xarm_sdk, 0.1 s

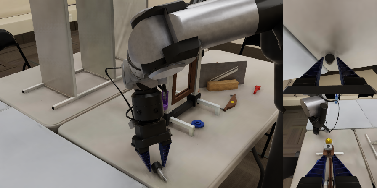R 381 53 265, 1 74 -67, 100 0 1, 20. L 247 319 19, -22 8 -97, -34 -94 0, 47. Camera -206 912 640, 58 -68 -45, -76 -65 0
right.set_servo_cartesian([381.4, 52.8, 265.0, 179.3, -47.8, 90.5])
right.set_gripper_position(164)
left.set_servo_cartesian([246.8, 318.6, 19.3, 180.0, 13.5, -19.7])
left.set_gripper_position(387)

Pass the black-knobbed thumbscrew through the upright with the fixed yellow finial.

right.set_gripper_position(0)
left.set_servo_cartesian([244.9, 319.6, 14.5, 179.9, 13.6, -19.6])
left.set_gripper_position(353)
